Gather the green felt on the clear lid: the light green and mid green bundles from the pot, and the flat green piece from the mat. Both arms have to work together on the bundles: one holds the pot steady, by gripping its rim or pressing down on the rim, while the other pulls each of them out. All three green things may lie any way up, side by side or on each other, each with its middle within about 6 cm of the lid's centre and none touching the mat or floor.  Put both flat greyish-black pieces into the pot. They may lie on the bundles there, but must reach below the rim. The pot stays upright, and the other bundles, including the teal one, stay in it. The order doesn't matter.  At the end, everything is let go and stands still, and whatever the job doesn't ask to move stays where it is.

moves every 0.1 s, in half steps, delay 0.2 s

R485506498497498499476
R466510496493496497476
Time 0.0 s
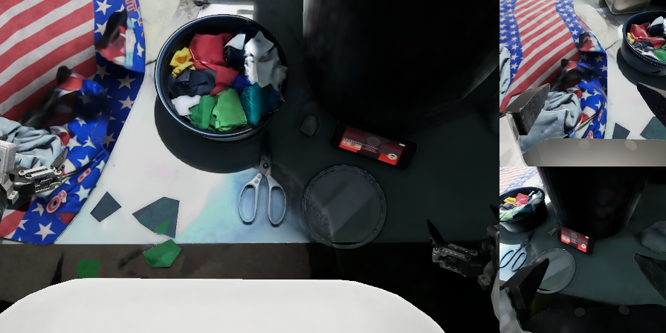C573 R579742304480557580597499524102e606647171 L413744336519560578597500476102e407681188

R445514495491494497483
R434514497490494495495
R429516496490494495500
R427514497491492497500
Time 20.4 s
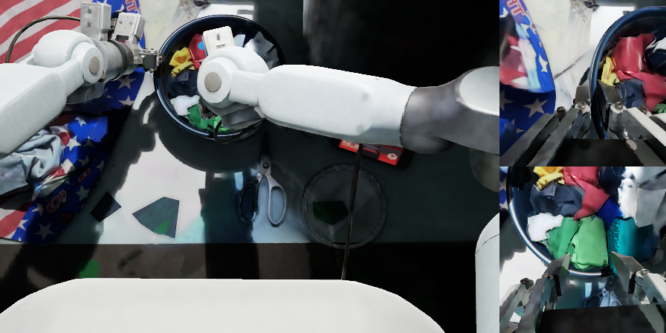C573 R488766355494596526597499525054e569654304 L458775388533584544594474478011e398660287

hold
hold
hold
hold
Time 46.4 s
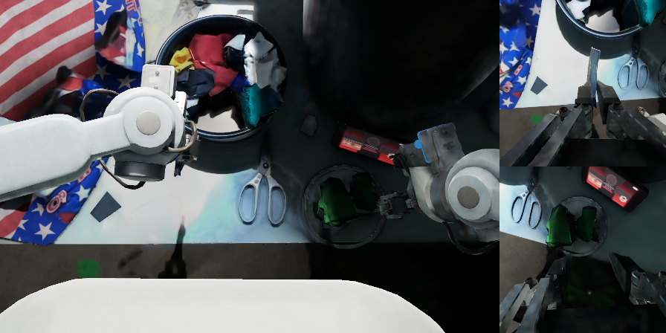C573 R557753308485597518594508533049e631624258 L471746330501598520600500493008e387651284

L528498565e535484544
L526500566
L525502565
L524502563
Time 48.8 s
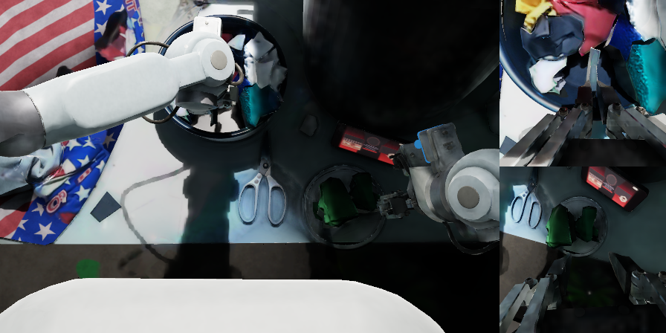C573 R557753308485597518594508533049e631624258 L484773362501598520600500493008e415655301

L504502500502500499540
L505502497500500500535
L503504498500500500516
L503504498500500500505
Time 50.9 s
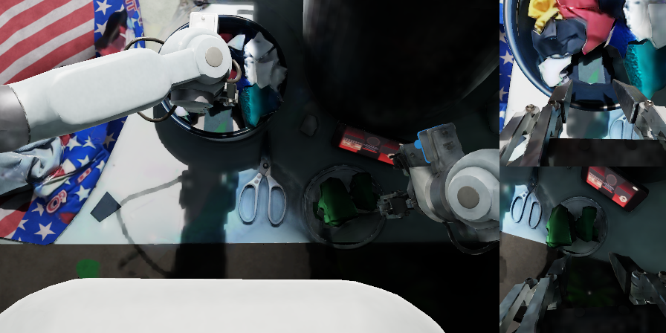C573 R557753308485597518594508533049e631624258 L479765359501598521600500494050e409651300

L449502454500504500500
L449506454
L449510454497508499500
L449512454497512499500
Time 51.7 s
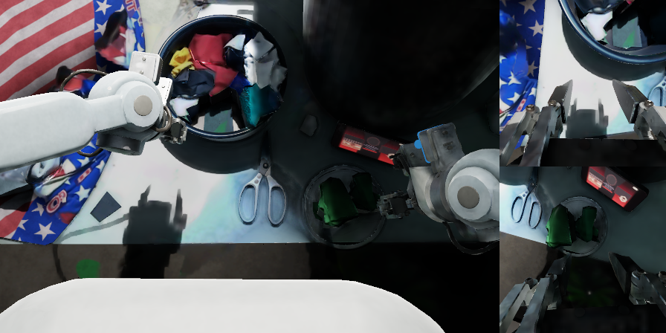C573 R557753308485597518594508533049e631624258 L460767343504598520598500482050e389646289

L449528457497528502500e476470489
L450526459497530502500e480466494
L444526460497530502500
L445528459495528503500
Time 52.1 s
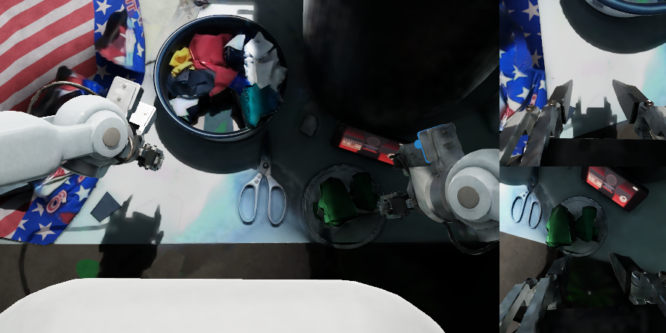C573 R557753308485597518594508533049e631624258 L451772334507598517592500461050e383642285

L445528459495528503500
L446526464497530502500
L460516478497516502500e499474510
L468518483498508501500e504478514
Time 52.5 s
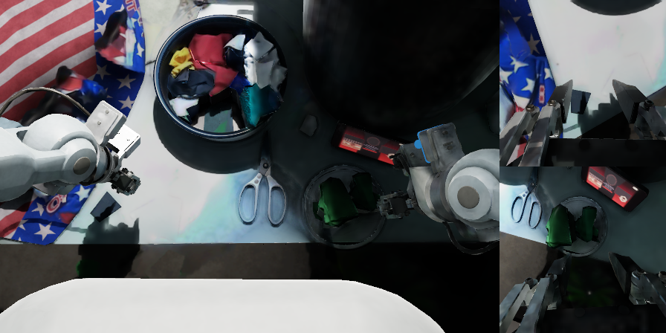C573 R557753308485597518594508533049e631624258 L440779325510599513579500439050e380637284

L471518485501514502500
L465524475498512504500
L478512488
L484512494500502500500
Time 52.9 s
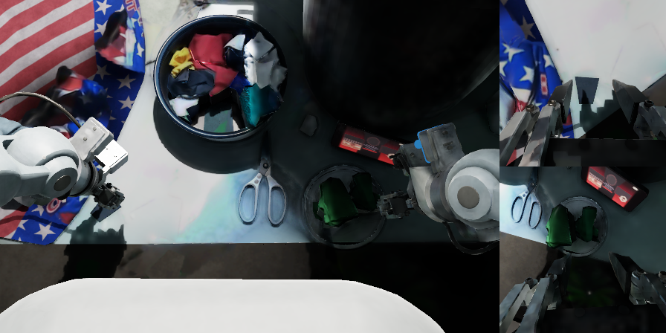C573 R557753308485597518594508533049e631624258 L435783321510599511574500432050e379635284

L484514494e505494508
L480516487e506494510
L486512493
L491510497498502501500
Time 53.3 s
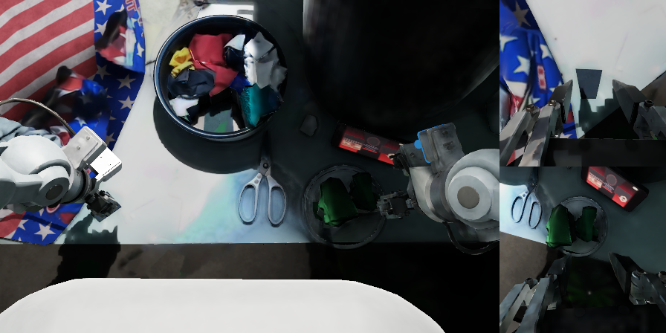C573 R557753308485597518594508533049e631624258 L433785319510599511573500431050e380635285

L490510495
L490510495
L490510492
L493506497
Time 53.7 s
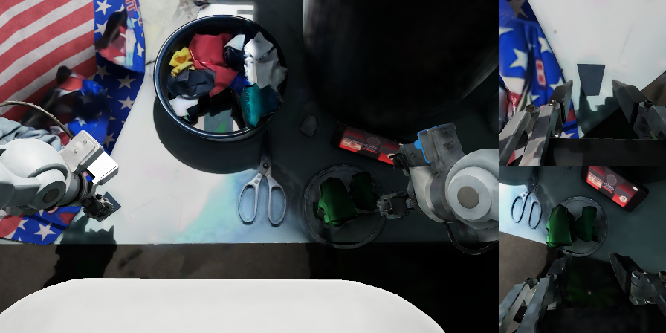C573 R557753308485597518594508533049e631624258 L430787318510599510572500431050e380635286

L496502500
hold
hold
hold
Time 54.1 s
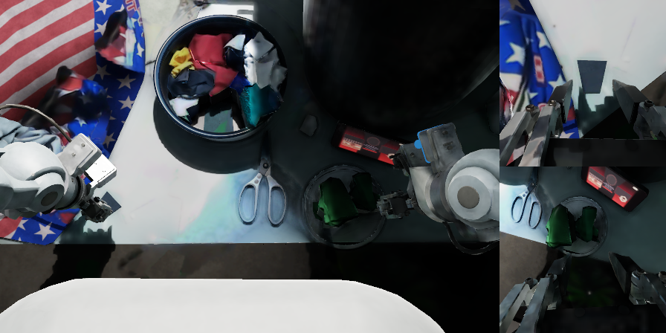C573 R557753308485597518594508533049e631624258 L430788317510599510572500431050e381636286

L500518500
L502536499
L501536497
L499524498
L498514501
L500510500
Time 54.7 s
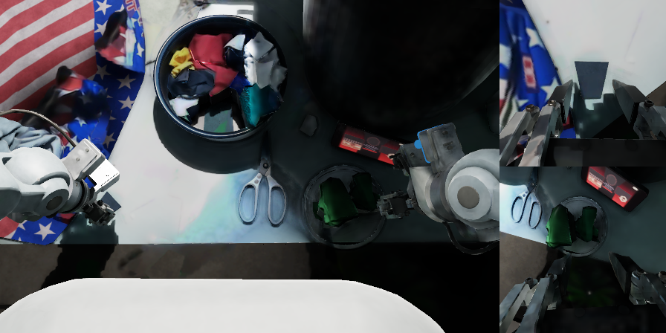C573 R557753308485597518594508533049e631624258 L430794317510599510572500431050e383639287

L501506502
hold
hold
hold
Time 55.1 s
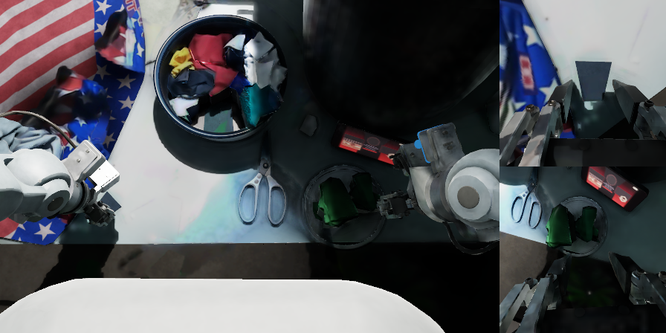C573 R557753308485597518594508533049e631624258 L430795317510599510572500431050e384640287

L502504499500500500460
L502502499500500500460
L501502497500500500461
L501502497500500500466
L501502497500500500466
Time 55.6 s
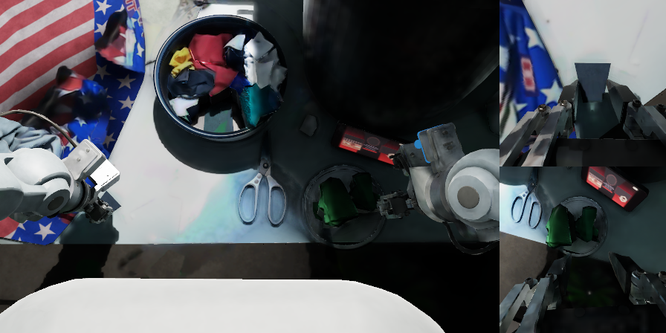C573 R557753308485597518594508533049e631624258 L430795318510599510572500431035e384640287

L501502497500500500466
L501468497
L501432497
L501412502
L505410504
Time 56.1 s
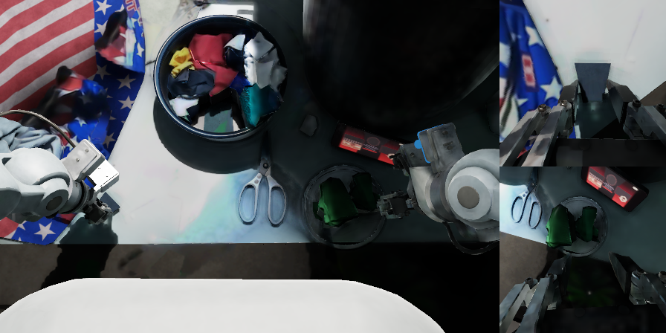C573 R557753308485597518594508533049e631624258 L429789317509599510572500431035e381636285

L506446501
L504482502
L501498497
hold
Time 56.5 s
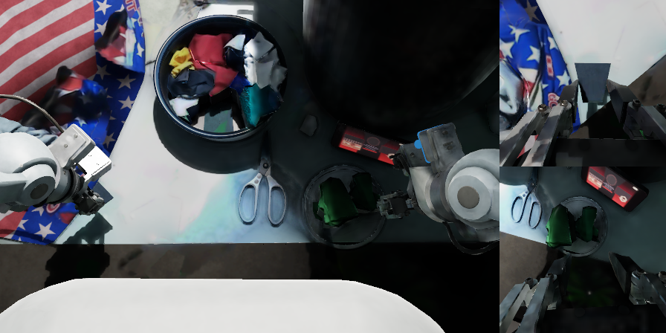C573 R557753308485597518594508533049e631624258 L430778318510599510572500431035e376629282

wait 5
L509494513
L519490526
L535482547
L540478555
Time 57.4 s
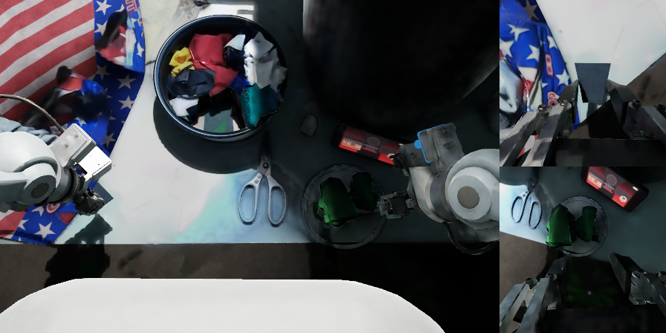C573 R557753308485597518594508533049e631624258 L431777318510599510572500431035e377628283

L542478561e537486543
L542478558e539482546
L538478559
L537478557
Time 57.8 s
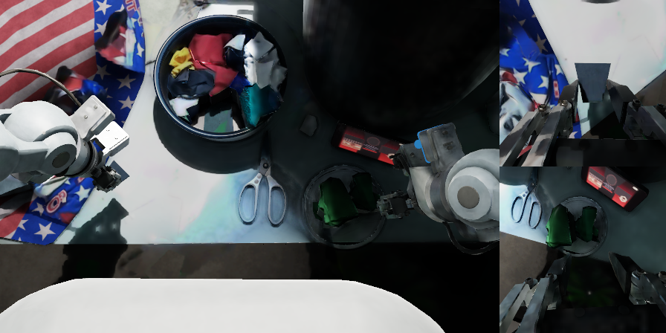C573 R557753308485597518594508533049e631624258 L439773328510599510572499431035e382627290

L541478560
L543478560e548480541
L542480558e552476545
L537480562
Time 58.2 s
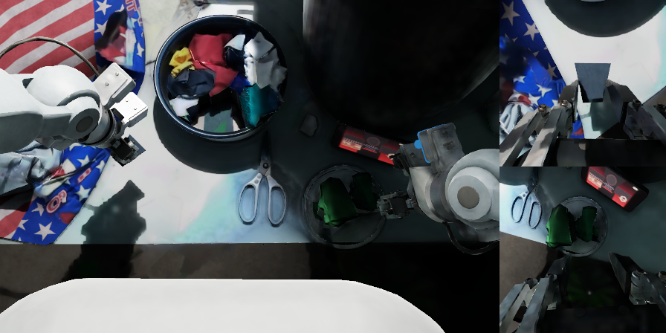C573 R557753308485597518594508533049e631624258 L446769339510599510572499431035e389625296

L536486560502500499490
L541488560
L541492560503500498490e557488533
L543496560505500497490e562488534
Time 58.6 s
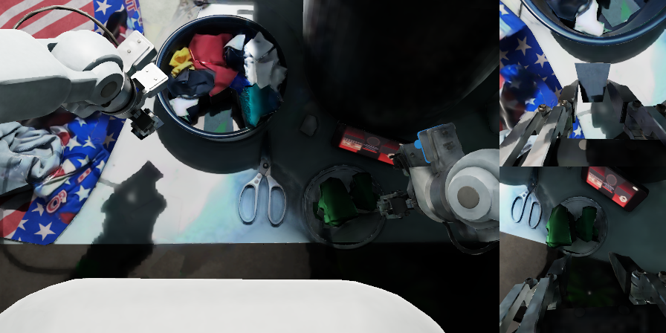C573 R557753308485597518594508533049e631624258 L454765350510599510572500431035e399623304

L537496562
L536498563503500498490
L541504560504498495490
L539510558
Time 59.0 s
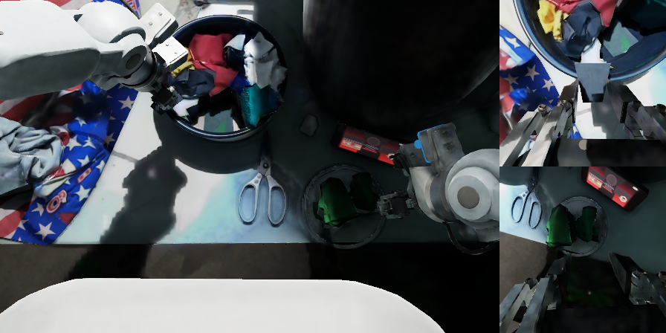C573 R557753308485597518594508533049e631624258 L464764363513598512572499431035e411623310

L538526552503500498490e566526517
L536538548e569534515
L518554536
L513564527
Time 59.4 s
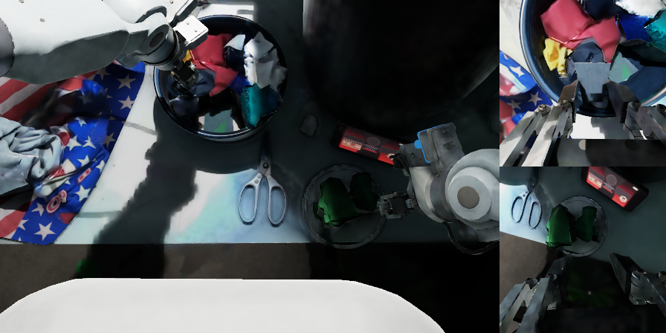C573 R557753308485597518594508533049e631624258 L472769374515598515572499431035e422629312

L504552514
L499534506
L499518506
L504512502
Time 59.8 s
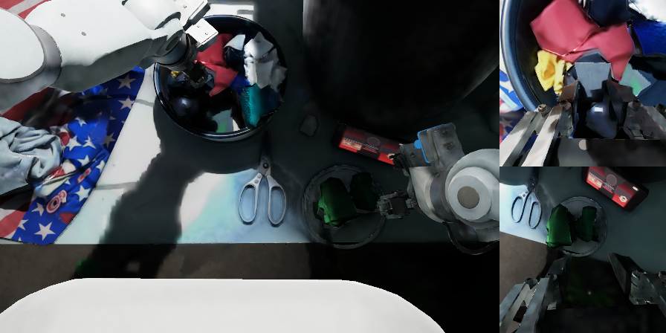C573 R557753308485597518594508533049e631624258 L474778377514598515572500431035e430637312

L504506500502500499518
L504502500502500499518
L503500498499500498516
L502500499499500498505
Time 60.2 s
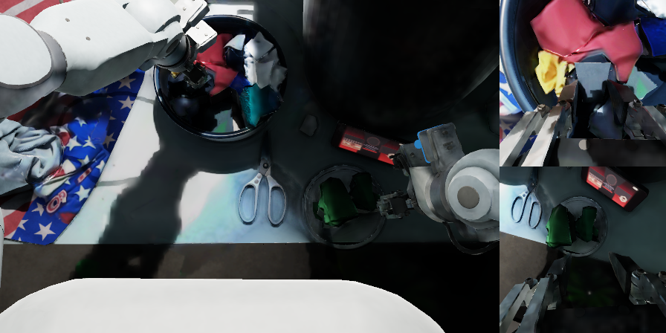C573 R557753308485597518594508533049e631624258 L474780378514598515573500431042e431639312

hold
hold
hold
L500476496
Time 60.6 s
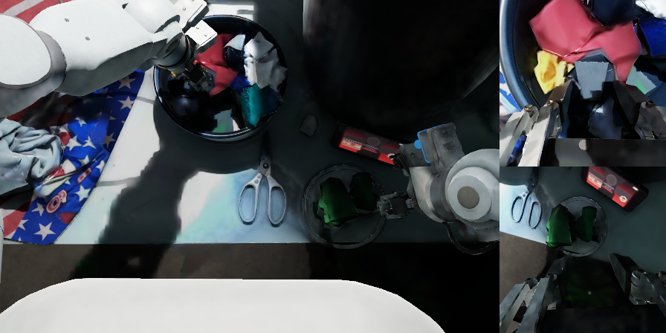C573 R557753308485597518594508533049e631624258 L474780377515598515573500431052e430638312

L496450493
L494418494
L495402489
L496394486
L496394483
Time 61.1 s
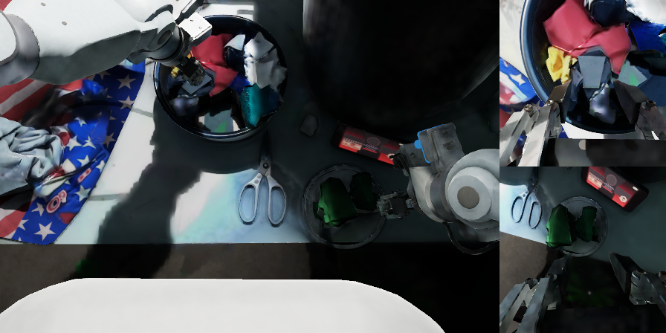C573 R557753308485597518594508533049e631624258 L471766376514598515573500432052e423627313

L501438490
L504480495
L503502493
hold
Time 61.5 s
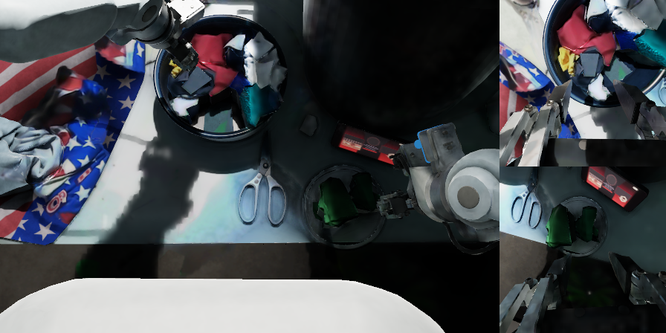C573 R557753308485597518594508533049e631624258 L471753374515598515573500431052e416616312

hold
hold
hold
hold
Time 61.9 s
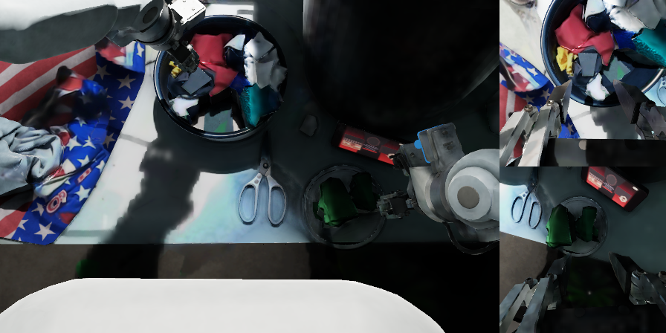C573 R557753308485597518594508533049e631624258 L471753374515598515573500431052e416616312

hold
hold
hold
hold
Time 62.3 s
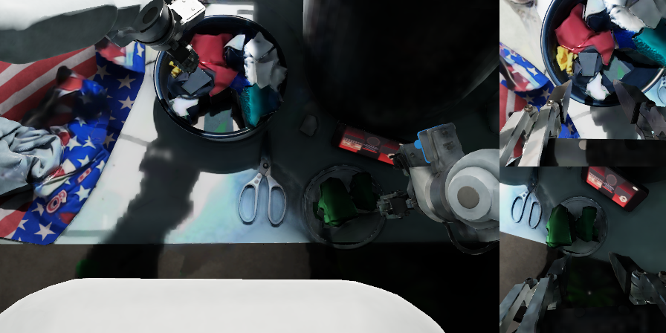C573 R557753308485597518594508533049e631624258 L471753374515598515573500431052e416616312

hold
hold
hold
hold
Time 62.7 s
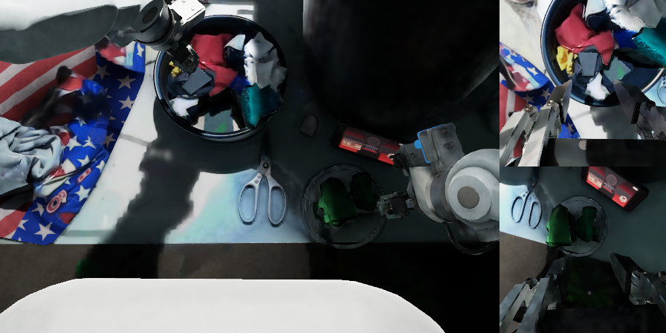C573 R557753308485597518594508533049e631624258 L471753374515598515573500431052e416616312

done
